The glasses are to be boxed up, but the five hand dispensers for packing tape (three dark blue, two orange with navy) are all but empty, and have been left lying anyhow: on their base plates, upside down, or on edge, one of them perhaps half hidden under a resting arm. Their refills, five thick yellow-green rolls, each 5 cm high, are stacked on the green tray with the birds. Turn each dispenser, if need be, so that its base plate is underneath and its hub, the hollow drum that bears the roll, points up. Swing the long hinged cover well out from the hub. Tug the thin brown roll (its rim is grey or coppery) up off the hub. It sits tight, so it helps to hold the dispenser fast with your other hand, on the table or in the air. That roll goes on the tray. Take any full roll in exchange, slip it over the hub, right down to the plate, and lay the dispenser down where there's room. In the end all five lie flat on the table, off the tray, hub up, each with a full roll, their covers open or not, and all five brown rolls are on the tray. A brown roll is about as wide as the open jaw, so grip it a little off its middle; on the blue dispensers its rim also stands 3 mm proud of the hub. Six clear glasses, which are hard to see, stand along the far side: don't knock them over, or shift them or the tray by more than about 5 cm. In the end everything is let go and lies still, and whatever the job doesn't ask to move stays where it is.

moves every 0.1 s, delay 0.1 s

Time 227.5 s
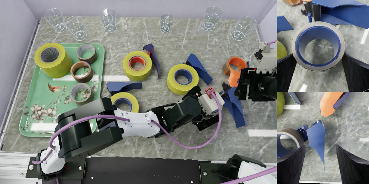C566 R592647316497582557600502503058 L566663308584532544545505411084

R498513497495500499500 L506517490496505497490
R499513497495500499500 L505517490496505497490
R499514497495500499500 L505518490496505497490
R499515498495500499500 L505520490496505498490
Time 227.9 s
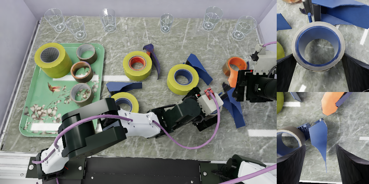C566 R591649316497583555600502503058 L566665308584532544545504411084

R499513498496500498500 L504519490496505498490
R499509498497500498500 L503516490496505498490
R499506499497500498500 L503512489496505498490
R500504499497500498500 L503510489496505498490
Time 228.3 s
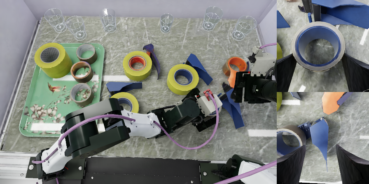C566 R591651316496584554600502504058 L566668308584531544545504411084

R500504499497500498500 L503511489496505499490
R500504499497500499500 L503511489496505499490
R500504499 L502512490496505499490
R500502499 L501511492497504500490
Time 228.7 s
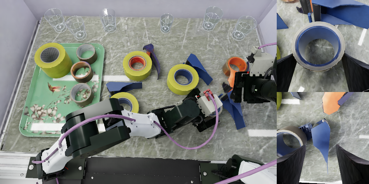C566 R591652316496585553600502504058 L567668308586531542543502410084

L499509495498502500490
L500503498
L501498500
L501497501
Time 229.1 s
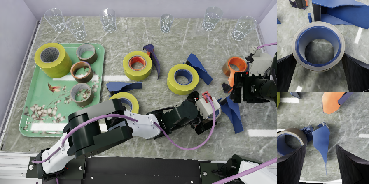C566 R591653316497585552600501504058 L567671306587532538541499409084

L500498501
hold
hold
hold
hold
